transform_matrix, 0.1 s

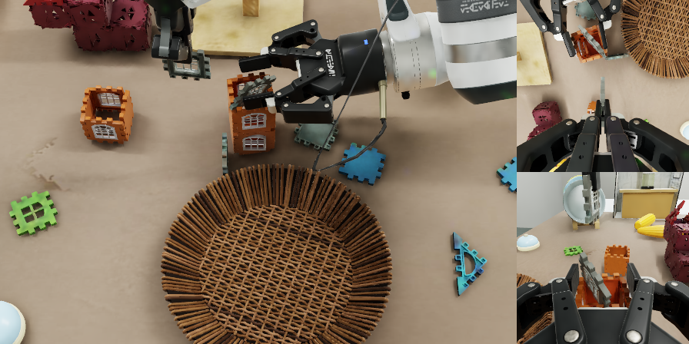R 555 35 119, -13 98 -18, 99 13 0, 54. L 533 108 204, 5 1 -100, -99 9 -5, 6. Camera -7 2 867, 50 2 -86, 4 -100 0
right matrix: -0.019 0.992 -0.127 0.555 0.174 0.129 0.976 0.035 0.985 -0.003 -0.175 0.119; gripper: 0.054
left matrix: -0.092 -0.995 0.047 0.533 -0.996 0.093 0.006 0.108 -0.011 -0.046 -0.999 0.204; gripper: 0.006

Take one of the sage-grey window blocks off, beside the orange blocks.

right matrix: -0.019 0.992 -0.128 0.555 0.174 0.129 0.976 0.035 0.985 -0.003 -0.175 0.119
left matrix: -0.076 -0.997 0.030 0.515 -0.997 0.076 0.002 0.143 -0.004 -0.030 -1.000 0.203; gripper: 0.000
